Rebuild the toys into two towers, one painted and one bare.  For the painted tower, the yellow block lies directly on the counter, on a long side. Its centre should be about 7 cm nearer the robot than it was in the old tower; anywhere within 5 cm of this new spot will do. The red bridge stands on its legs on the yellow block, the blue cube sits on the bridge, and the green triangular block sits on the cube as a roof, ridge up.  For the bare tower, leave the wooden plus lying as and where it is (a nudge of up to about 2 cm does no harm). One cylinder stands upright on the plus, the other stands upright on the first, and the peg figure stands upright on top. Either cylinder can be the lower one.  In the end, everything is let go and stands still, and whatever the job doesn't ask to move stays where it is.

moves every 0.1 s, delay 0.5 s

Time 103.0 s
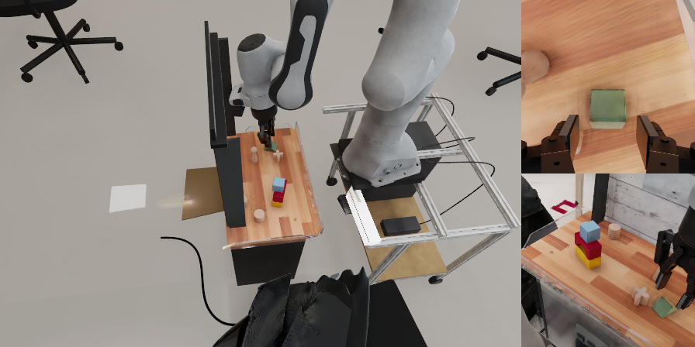C555 R511696420516599497521500598042e553534414

R497514497
R496514497
R496512497
R497511497
R497509497
R498507497
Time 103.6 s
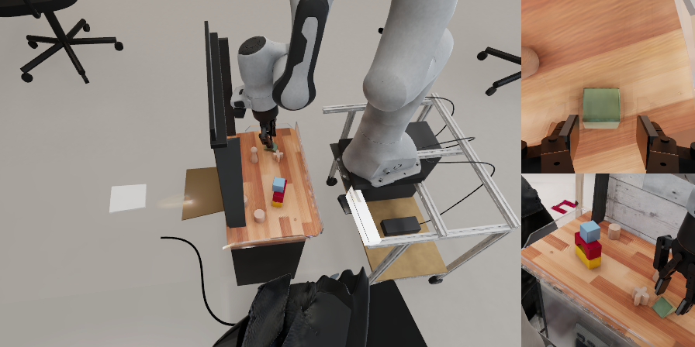C555 R512698421517599498520498598042e552535416

R499505497
R499504497
R498504497
R498503496
R498503496
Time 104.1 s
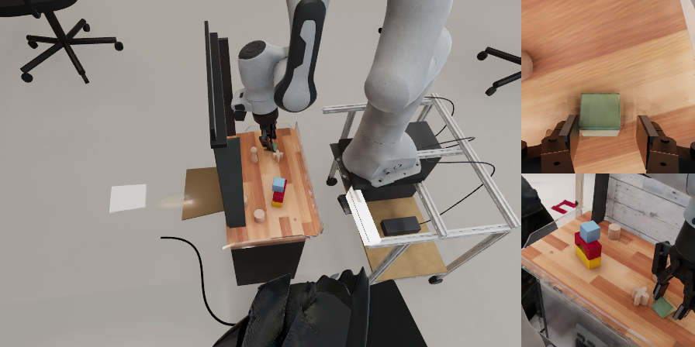C555 R513701421517598498521499598042e549537418

R498503496
R498503496
R499503496
R500502497
R501501498
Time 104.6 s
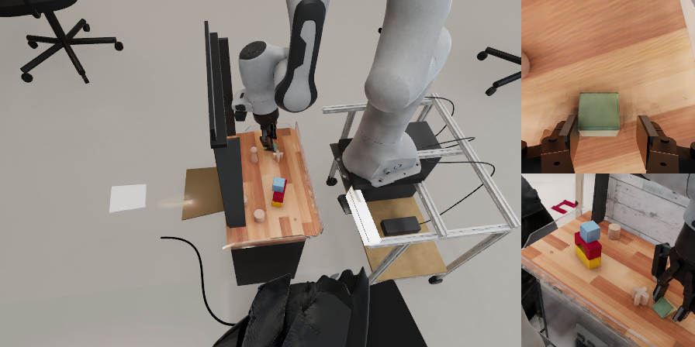C555 R513701422517598498521499598042e548537418

hold
hold
hold
hold
R501499500500500500460
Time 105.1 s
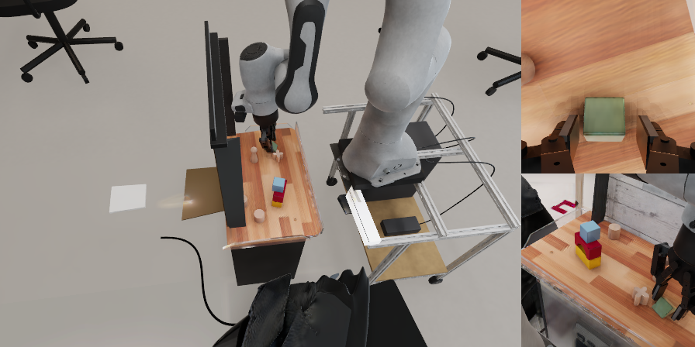C555 R512702421516599497521500598042e548537419

R501499500500500500460
R501499500500500500460
R500499500500500500472
R500499500500500500472
R500499500500500500472
hold
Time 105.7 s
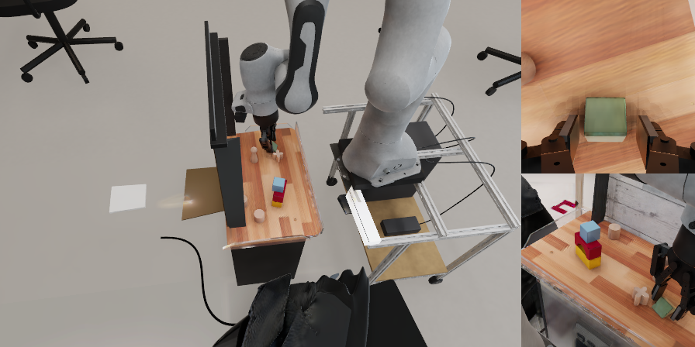C555 R512702420516599497521500598028e547538419

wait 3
R500487502
R499474503
R498455496
R498438490
R502431477504498499490
R506430467505497500490
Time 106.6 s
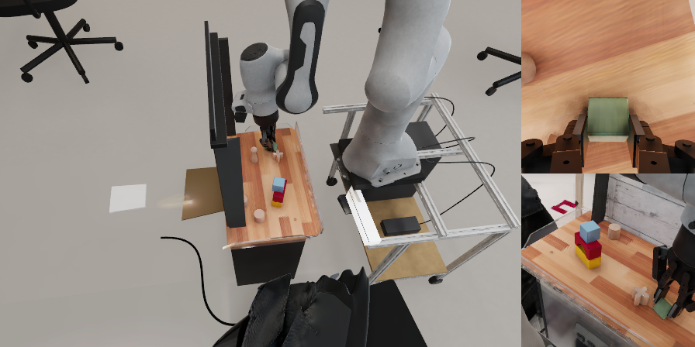C555 R512702420516599497521500598028e549536417

R511443462505497500490
R513455460504497501490
R514466461503498501490
R515476460
R515481458
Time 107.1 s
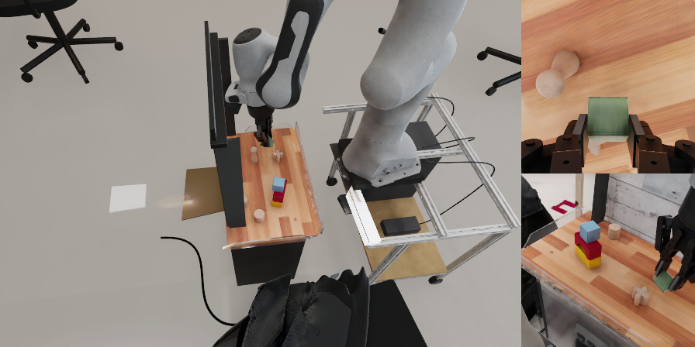C555 R509686412517598493523503597028e562530403

R516484456
R516489454
R516492454
R515495457
R512496468
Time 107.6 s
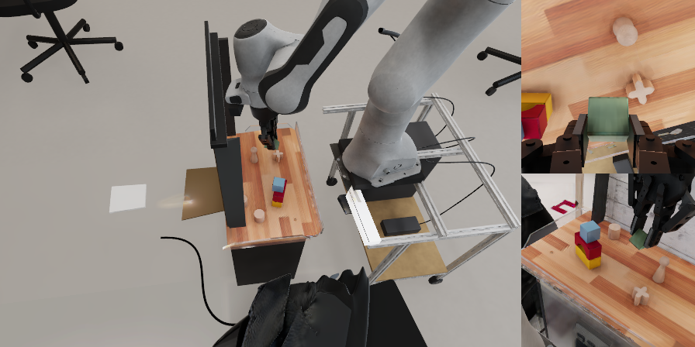C555 R513674395517599496521500598028e583528382

R507501475
R502505480
R499508481
R497509481
R497511480
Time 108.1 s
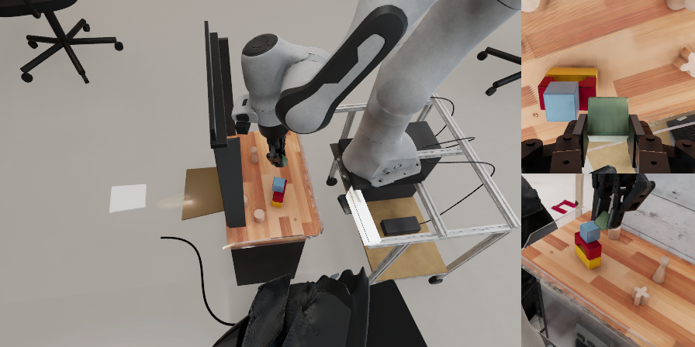C555 R517673380517599498520499598028e592529378

R498511480497502499490
R498509482497502499490
R498510484496502499490
R497510486496501499490
R497512487496501499490
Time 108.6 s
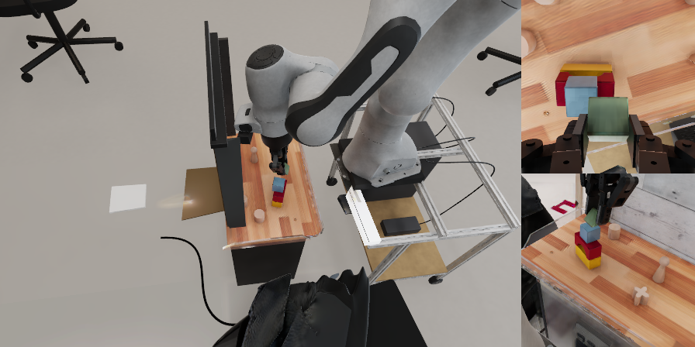C555 R517674377515599500520497598028e592530378

R498512488497501499490
R498510489497501498490
R498507490497501498490
R498504491497501498490
R497503492
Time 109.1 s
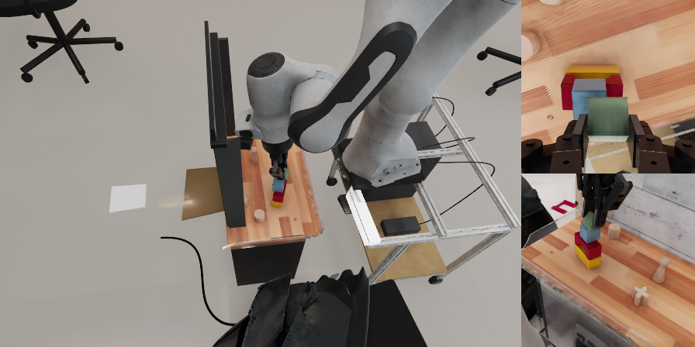C555 R517677375514599500520497598028e588529379

R496502492
R496502492
R497502493
R498502495
R500501497
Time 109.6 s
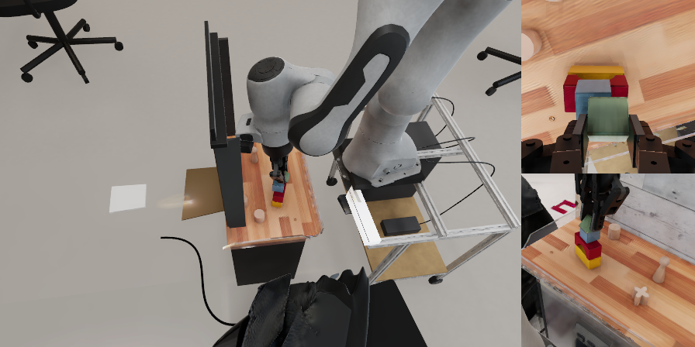C555 R517679375515599499521498598028e584528380

hold
hold
hold
R500499501
R500499502
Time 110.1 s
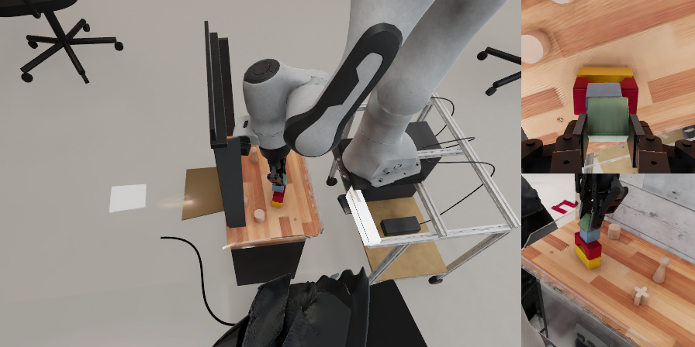C555 R516679372517599497521500598028e582528381

R500499502
R501499502
R501499502
R501499502
R499500500
R496502499
R496503498
R496503498
R497503498501500500538
R498503498500500499538
R498503498500500499538
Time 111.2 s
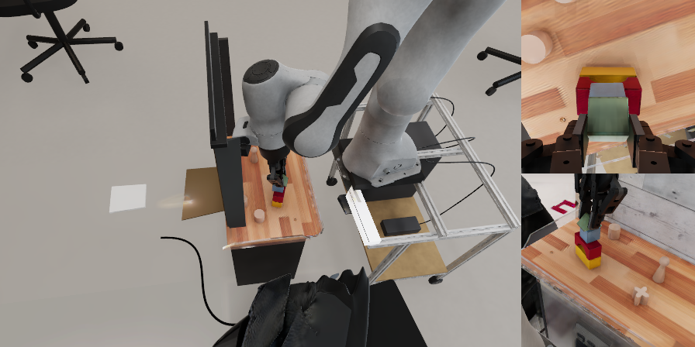C555 R516679372516599496522500598028e581528381

R499503499500500499531
R499503499500500499518
R499503499500500498505
R499503499
R499502499
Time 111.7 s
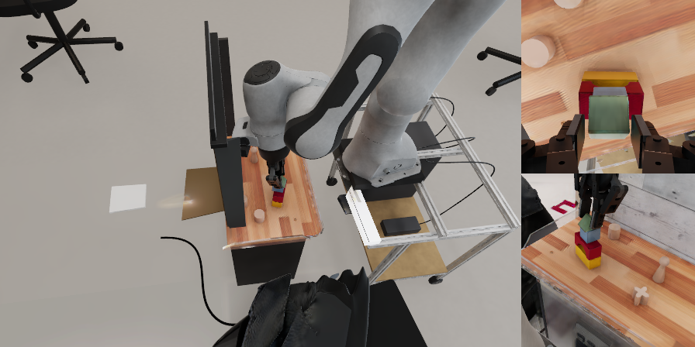C555 R515679372515599497521500598054e581528381

R499501499
hold
hold
hold
hold
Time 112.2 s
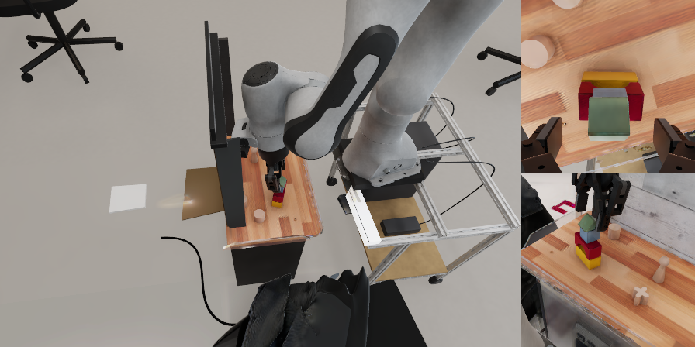C555 R515680372516599497521500598066e580528381

R499485502
R498471504
R498462504501507501500
R498456504501513502500
R501458501501520504500
R504463497501524504500
R506469493501526504500
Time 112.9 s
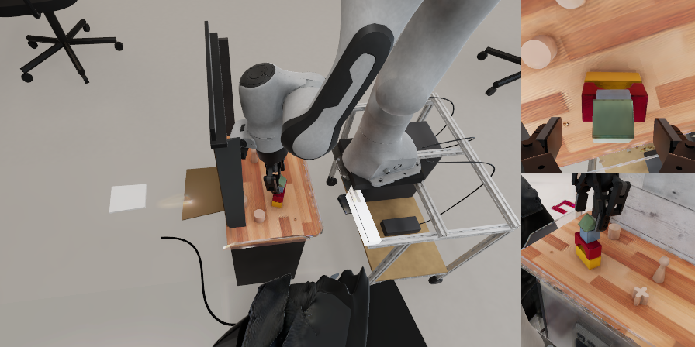C555 R514679371518598496522500598066e582528381

R507474491500527503500
R509479488500528503500
R510482485499528503500
R510488483499528503500
R511493482499527503500
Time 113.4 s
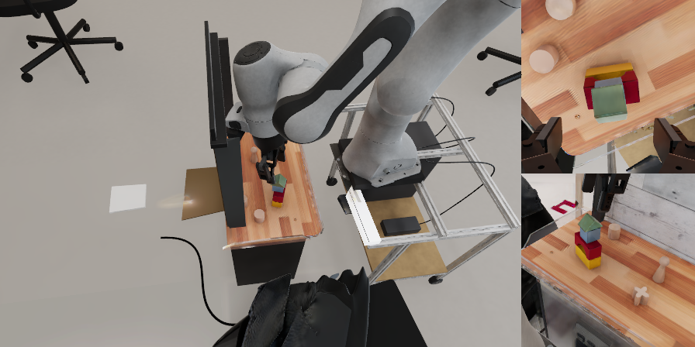C555 R513668371516598494547498588066e594530377

R510498483500527503500e535516486
R509502484500527503500e532515485
R507505486501528503500
R503506490501528504500
R500508493501528504500
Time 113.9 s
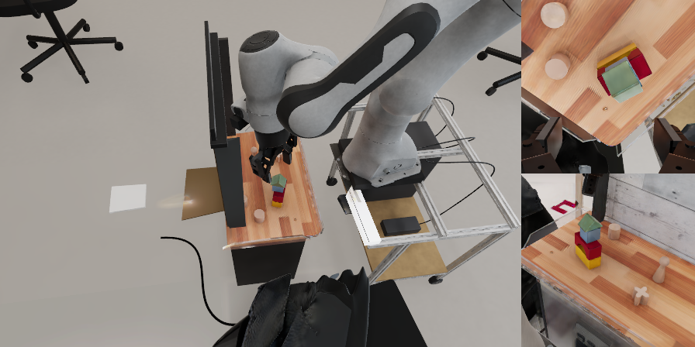C555 R513664366513599489573498568066e602532374

R498509495500528504500
R497511495500529504500
R497513495500529503500
R496515495500528502500
R496516495499528501500
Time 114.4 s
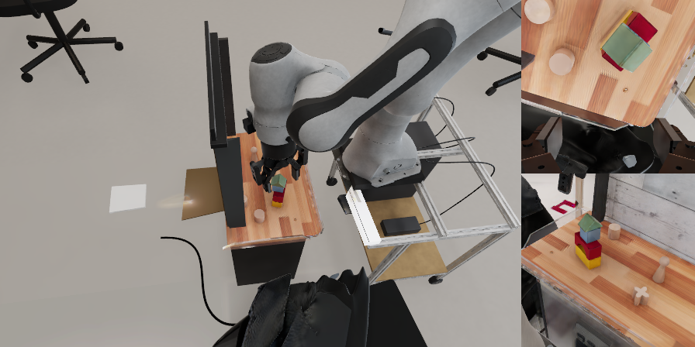C555 R515667359509599486592497539066e605534371

R495518495498528501500
R494518494497529501500
R493519494497529500500e470495496
R493518493497529500500e466495496
R491517493497529500500
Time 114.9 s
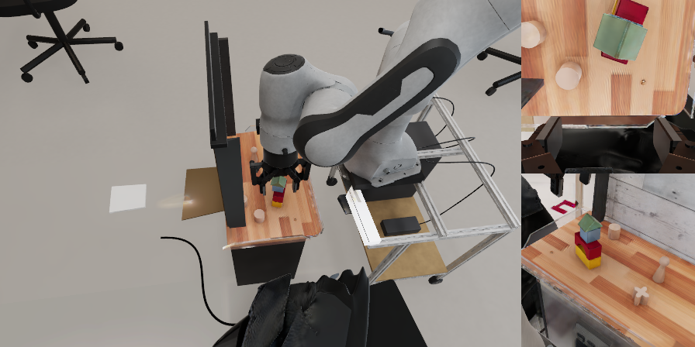C555 R513671357501599487600499504066e603535368

R490516494497529500500
R490517495497529500500
R491517496496529500500
R491517498496529500495
R492517499496529500495e474506485
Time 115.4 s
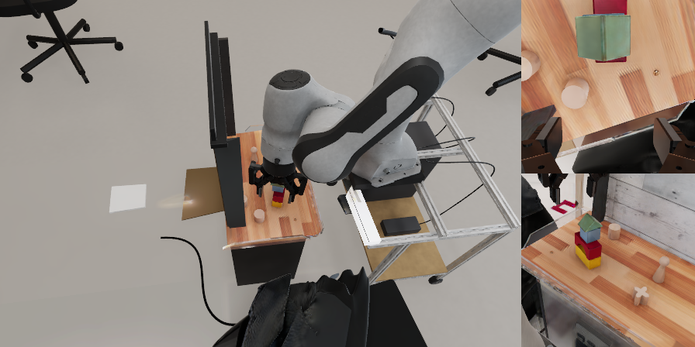C555 R511678356496599489595501468066e594534366

R492517501497529500495e488513472
R492517504499528500500
R494513508502520501500
R494514513504519501500
R495515515505518501500
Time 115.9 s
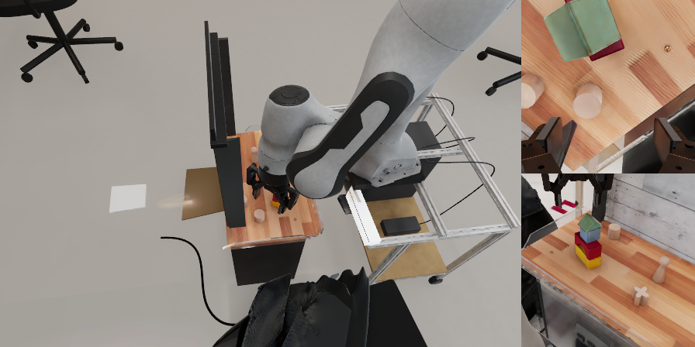C555 R507684355491599489577500436061e582533365

R495516516505518501500
R496514515505512501500
R496515515505512501500
R496515515505513501500
R496517515505515501500
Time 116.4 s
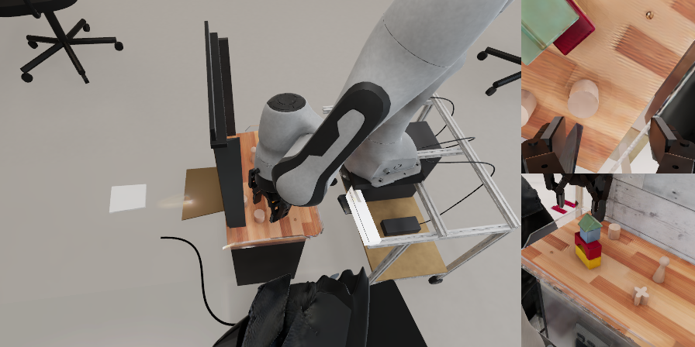C555 R506687352490599487556495417061e577535361

R496517515505514501500
R497515514505510501500
R497512514504506501500
R498510513504504501500
R499509513503503501500e512517476
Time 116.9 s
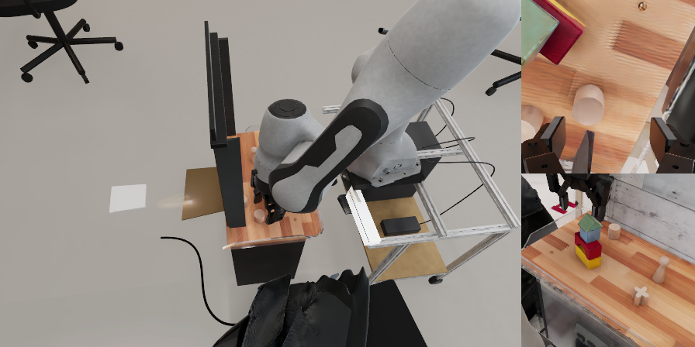C555 R505689353488599490541496409061e578539355

R499509513503502501500
R499508513504501501500
R497507513505500501500
R496505512505499502500
R497503509504499502500
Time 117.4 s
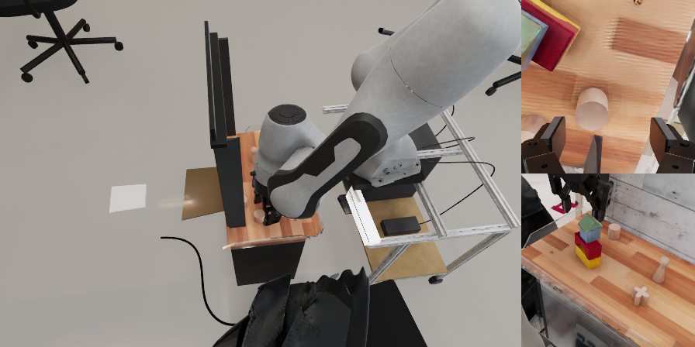C555 R504691354487599492534496406061e579541350

R498501507503499501500
R500500504
hold
hold
R500498499
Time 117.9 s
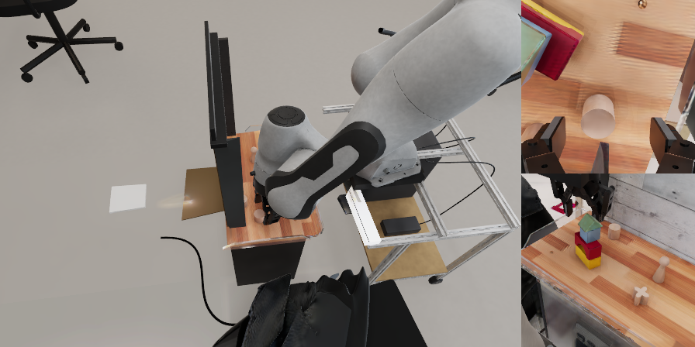C555 R504693356487599494532498405061e580544347

R500498499
R501498499
R501499499
R502499498
R502499498
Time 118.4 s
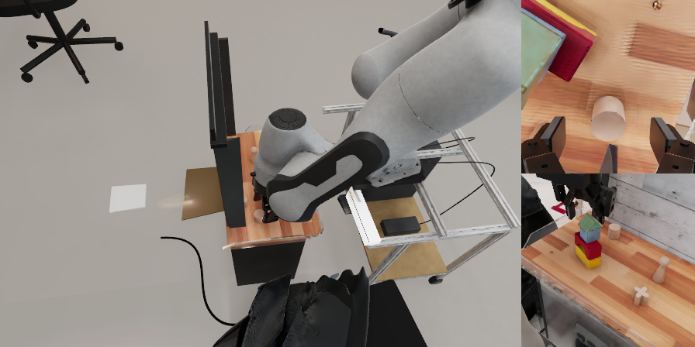C555 R504694357487599496533501406061e582546344

R502499498
R502499498
R498506498499500500492
R496512498499500500492
R493515498499500500492
R492518500
R490519503
R490519505
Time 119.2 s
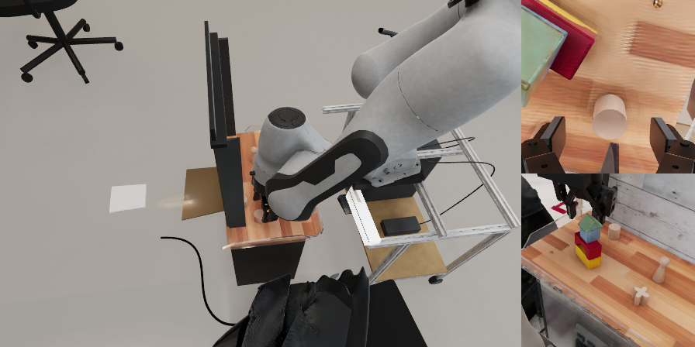C555 R503693357487599496533500406061e582546344

R491519506503499502500
R493519506504499502500
R494518506504499502500
R495516506503500502500
R497514507503500502500
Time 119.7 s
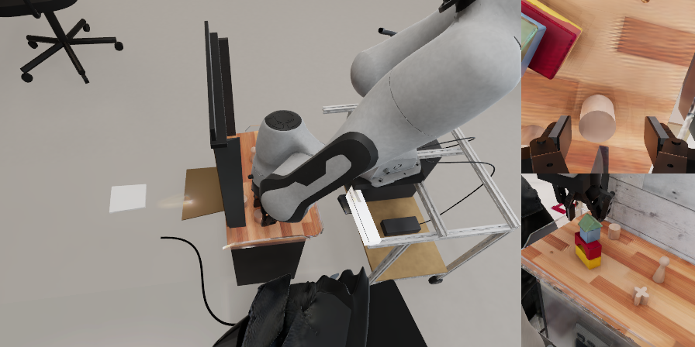C555 R503697354488599492533496406053e579548342

R497512508503500502500
R496511508503499502500
R496510507
R495510507
R495510507
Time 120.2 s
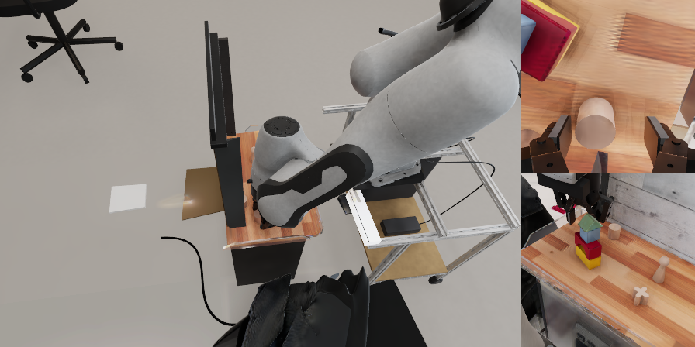C555 R503699354488599493533497406053e579551339

R495510507
R495509507
R496507506
R497504504
R498501501
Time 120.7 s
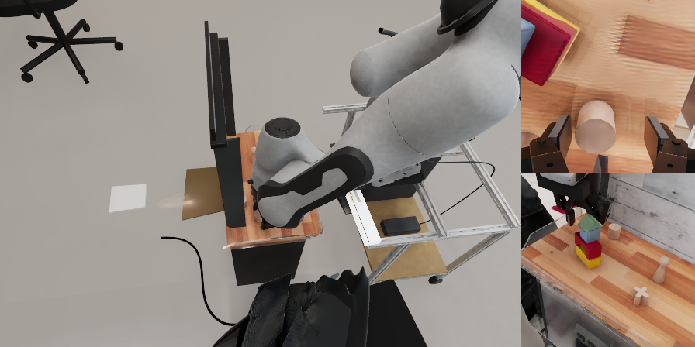C555 R503700354488599493533497406053e579552338

hold
R501497498
R502497498
R502497499
R502497499
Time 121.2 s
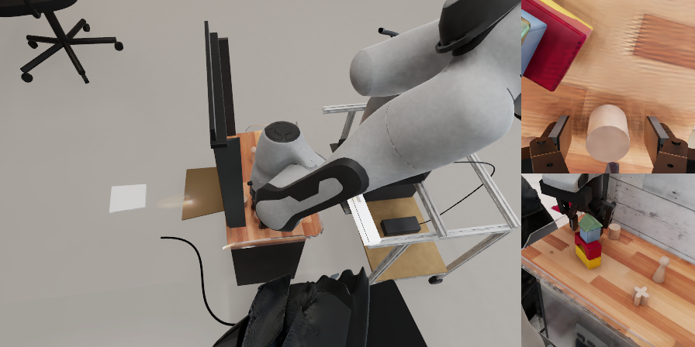C555 R501703357487599496534501406053e579556335

R502497499
R502497499
R502497499
R502497499
R502497499499501499460
R502497499499501499460
R502498499499501499460
R503498500499501499462
R503499501500500499473
R503500502500500499473
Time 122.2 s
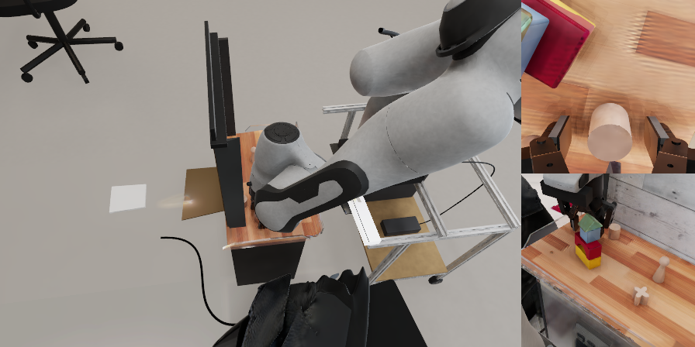C555 R501702356486599496534501406045e579556335

R502500502501500500473
hold
hold
hold
hold
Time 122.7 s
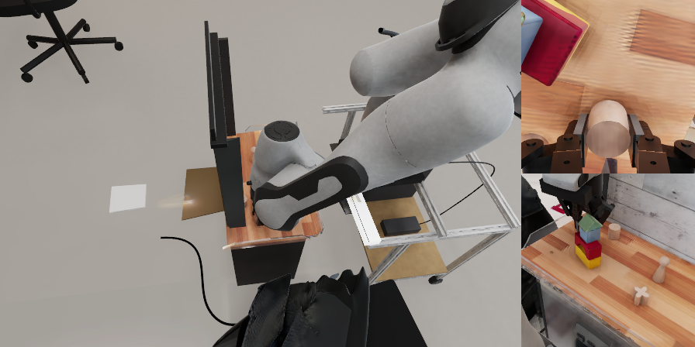C555 R502702356487599494533499406027e579555335

R502487501
R504473501
R505462502500492500490
R507456502498484499490
R506458506496478498490
R505462510496476498490e499456563
R501468515496474498490e498465555
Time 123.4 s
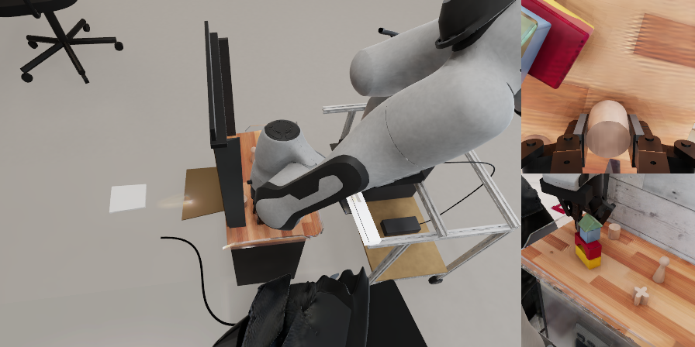C555 R501698357486599497535502406027e580550340

R497472519497473498490
R495479523498472499490
R493483526498472499490
R495488529498472500490
R496491531499472500490
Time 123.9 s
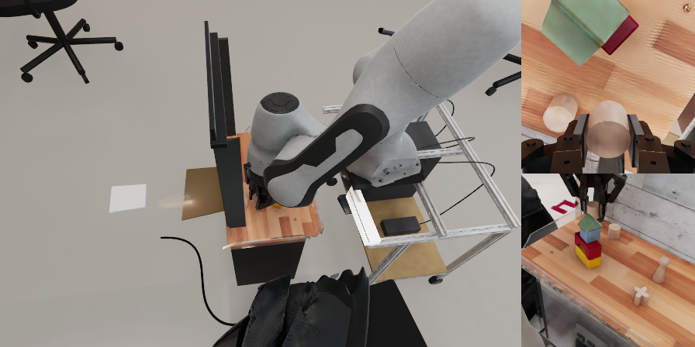C555 R500683362488599493559501419027e581538356

R500496531499472501490
R502499531499472501490
R504503530498471500490
R505505529498472500490
R506507529498472500490e479494524
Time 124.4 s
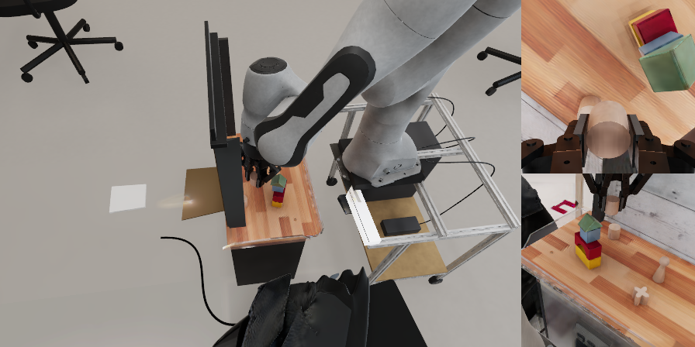C555 R499678376493599489583500444027e579533367

R506508530498472501490
R506509531498472502490
R506510531499473502490
R508511530499473502490
R509513529498473502490
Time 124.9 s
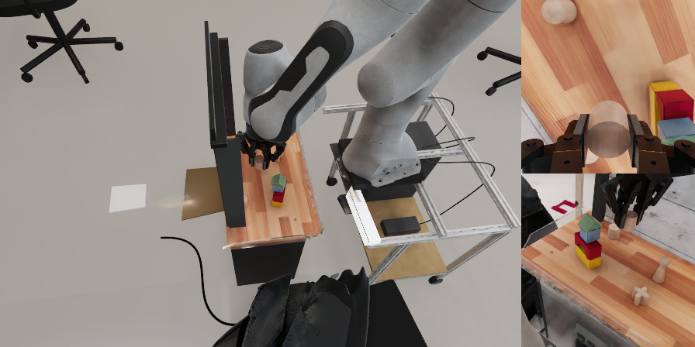C555 R503680387498599488596498473027e575531373

R510513528498473503490
R509513526498475503490
R504510519498482503490
R502508515499485503490
R500507513499486503490
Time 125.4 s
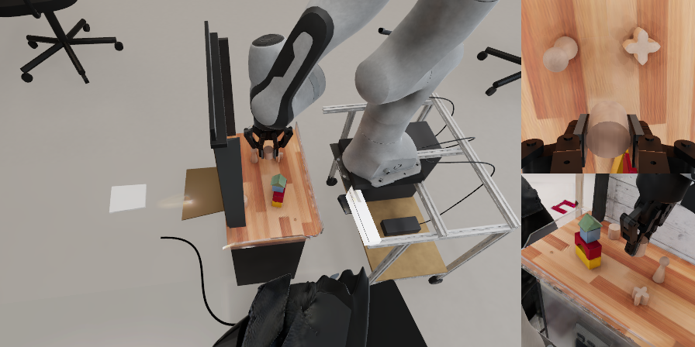C555 R511686400505599487599497513027e568529384

R499506514500487503490
R499505514500489503490
R498504513500491503490
R495502511500494503490
R493503509500497503490
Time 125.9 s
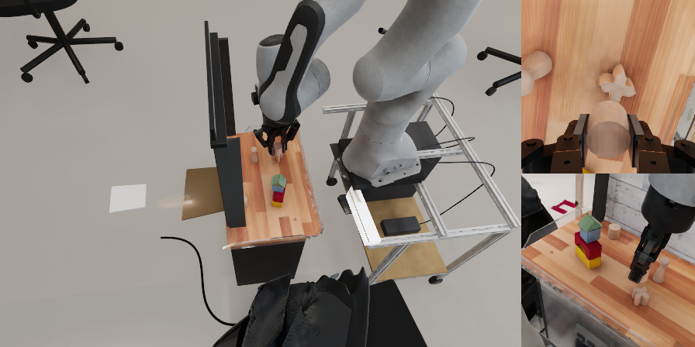C555 R517691405508599487593497536027e563529396

R491504508
R490506507
R490506505
R489504503500502502490
R489501502
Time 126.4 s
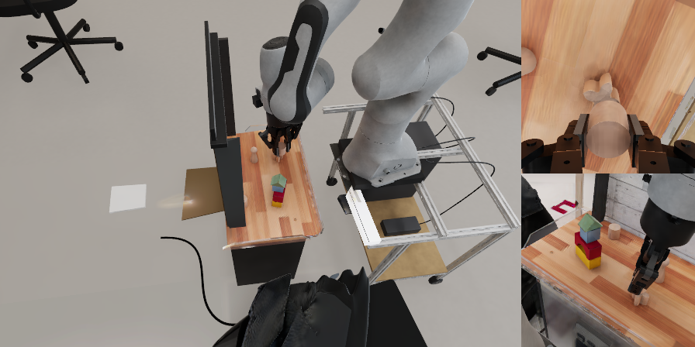C555 R519693407509599488589498546027e560530403

R488498503501502502490
R486496505502502503490
R486495507502502503490
R486495507502502503490
R488496506502502502490
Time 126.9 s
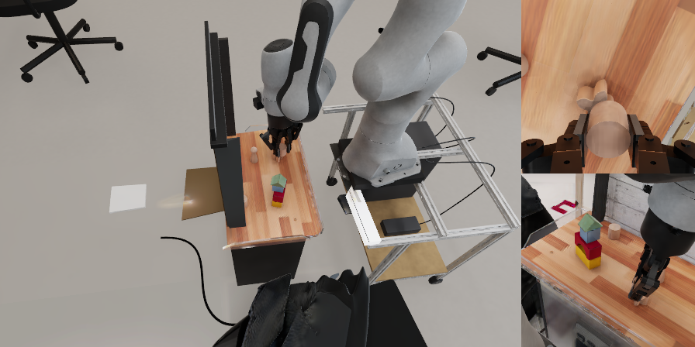C555 R520696408509599486589498546027e558531410

R490496505
R493497504
R497498503
R500499502
R502499502
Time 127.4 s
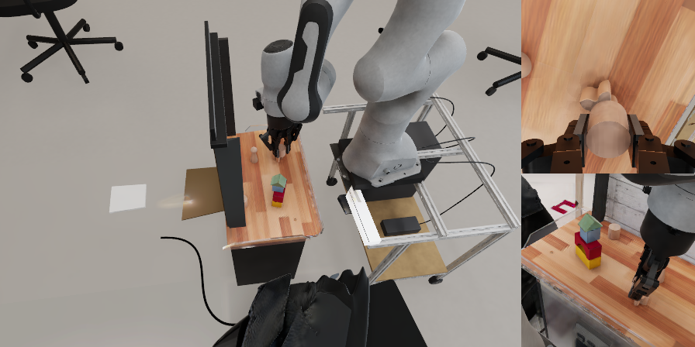C555 R518695408507599487589500545027e558531410

R502499502
R502499502
R502499502
R502499502
R502499502
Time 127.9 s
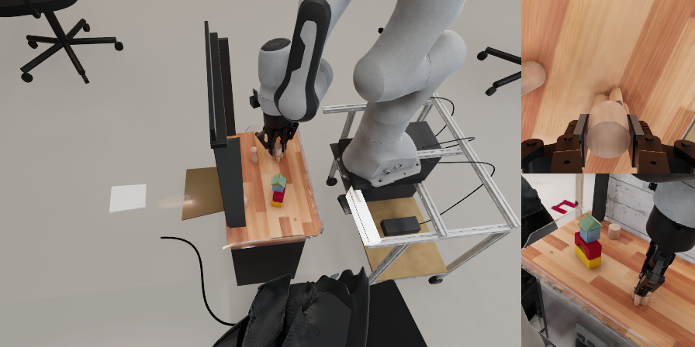C555 R516695408506599487590500545027e558531410

R502499502
R502499501
R502499501
hold
hold
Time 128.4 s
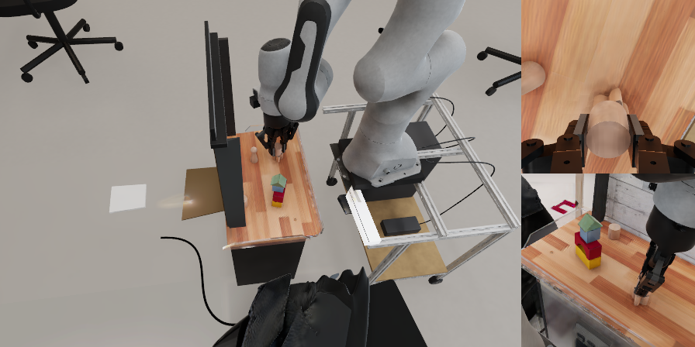C555 R516695409506599487590500544027e558531410

hold
hold
hold
hold
hold
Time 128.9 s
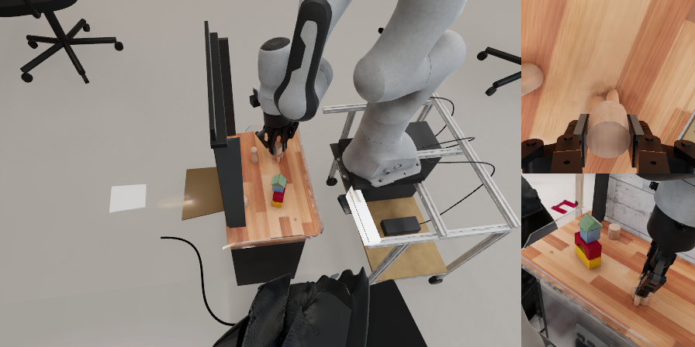C555 R517694409507599488589499545027e558531409

hold
hold
hold
hold
hold
hold
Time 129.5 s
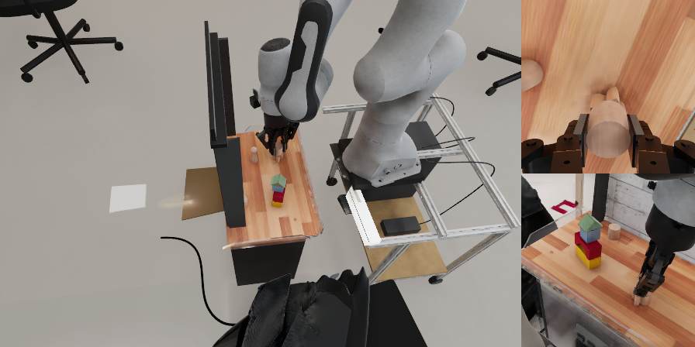C555 R517695409507599488589499545027e558531409

hold
R500503498
R501505495
R501506495
R501506494
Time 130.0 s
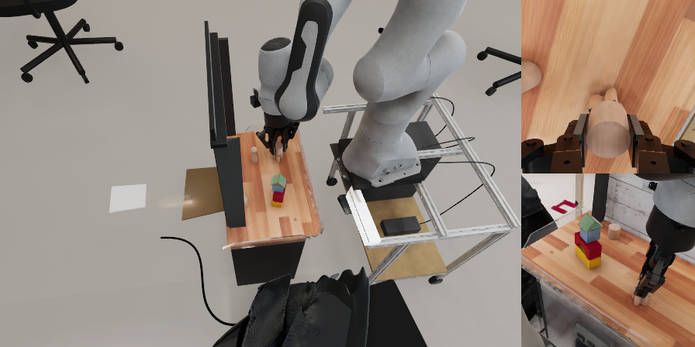C555 R517695409507599488589499545027e558531409

R500506493499500500532
R499505494499500500532
R499505494498500501532
R498505495498500501525
R499505495498500501512
R499505494
R499505494
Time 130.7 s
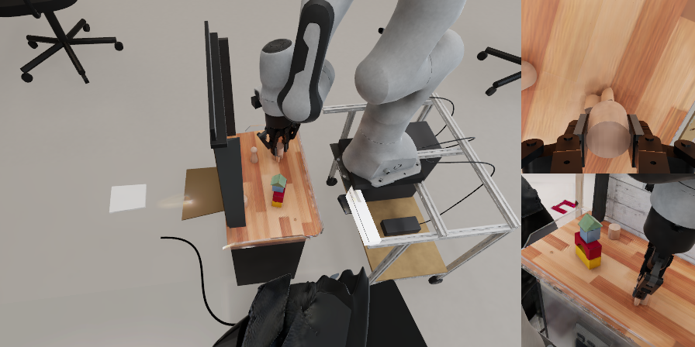C555 R518695409507599489589498545034e558531409

R499504494
R498503495
R498501498
R497500500
R497499501
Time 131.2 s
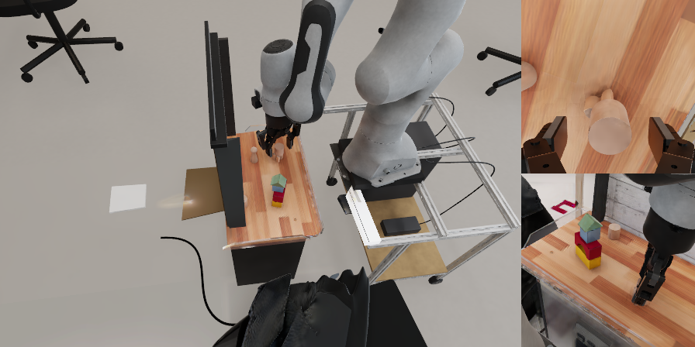C555 R518696408507599489589499545059e557532410

R498499494501508500500
R499500485501516500500
R495499476499522499500
R492498470498524499500
R485494471496525499500
